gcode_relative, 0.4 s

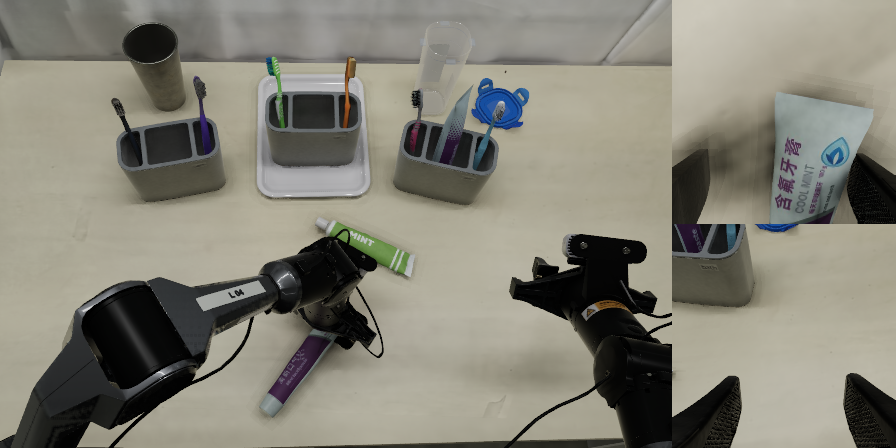R 270 -326 195, 71 -6 -70, -9 -100 0, 55. L 241 -23 18, 0 1 -100, -54 -84 -1, 71. Camera 0 -8 879, 43 -3 -90, 2 -100 5

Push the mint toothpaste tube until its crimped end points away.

T1 G91 G1 X0.0 Y0.0 Z0.0 A0.0 B0.0 C0.0 S56.4
T2 G91 G1 X11.6 Y48.8 Z-0.1 A0.1 B-0.1 C22.4 S71.7
